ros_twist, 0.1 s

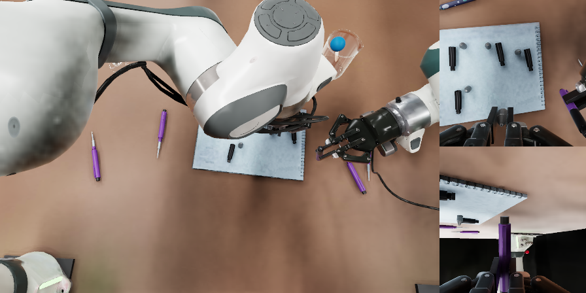R 337 -147 107, -41 86 -31, -90 -43 0, 14. L 361 -21 175, 7 -16 -98, -16 -98 15, 14. Camera 111 90 748, 33 2 -94, 6 -100 0

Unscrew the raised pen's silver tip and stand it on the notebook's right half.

right_twist: {linear: {x: 0.000, y: 0.000, z: 0.000}, angular: {x: 0.00, y: 0.00, z: 0.00}}
right_gripper: {position: 0.000}
left_twist: {linear: {x: 0.021, y: 0.019, z: -0.133}, angular: {x: 0.19, y: 0.00, z: -0.55}}
left_gripper: {position: 0.000}
